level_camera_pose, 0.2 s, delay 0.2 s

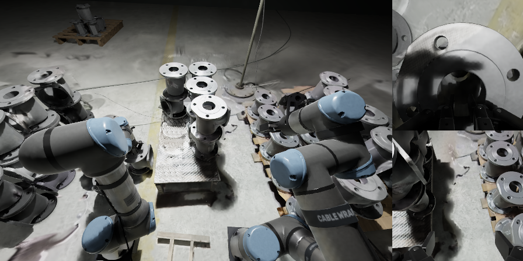R 333 487 406, 0 88 48, 100 2 -3, 87. L -389 921 555, 0 100 0, 85 0 52, 23. Camera 1112, 2 77 64, 100 -3 0
R583622352500588548600502497087 L403730389500600500585500552023

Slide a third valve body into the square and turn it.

L405731384500600499577500564024
